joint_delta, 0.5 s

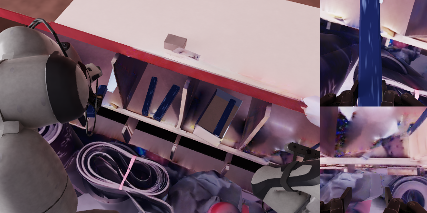R joints -24 14 24 -164 20 196 -19, 427 -275 131, 33 -1 -94, -4 -100 0, 59. L joints 26 21 3 -132 -9 150 23, 447 500 131, -1 -8 -100, 24 -97 7, 39. Camera 43 58 1047, 48 16 -86, 33 -95 0

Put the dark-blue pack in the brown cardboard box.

R377495665474409498670491 L488349448303301431484462
